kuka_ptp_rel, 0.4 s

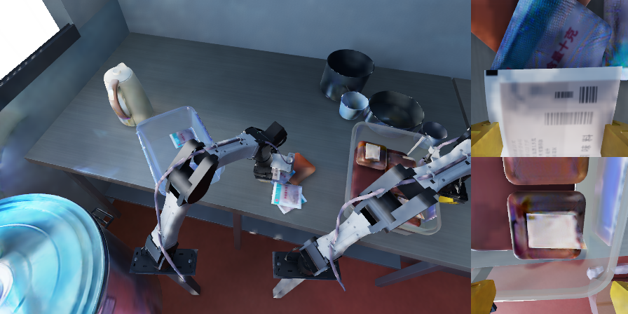R joints -62 109 111 -88 0 -45, 167 -553 198, 3 -6 -100, -29 -95 5, 83. L joints -45 123 94 -43 3 57, 336 -119 52, 20 -26 -94, -95 18 -25, 65. Camera -179 -20 890, 56 3 -83, 3 -100 -1

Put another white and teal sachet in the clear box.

R: GRIP(82.8)
L: PTP_REL {A1 -0.05, A2 -0.22, A3 -0.31, A4 0.27, A5 -0.13, A6 -0.08}
L: GRIP(60.0)
